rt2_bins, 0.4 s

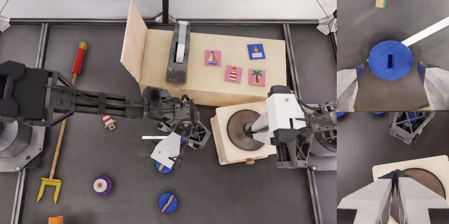R -39 -190 251, 0 57 -82, 100 1 1, 0. L 8 -41 38, 0 1 -100, 50 87 1, 59. Camera -161 4 795, 30 -1 -95, 0 -100 1

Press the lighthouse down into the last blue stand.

0 128 128 128 128 128 128 255 128 128 121 128 128 128 1
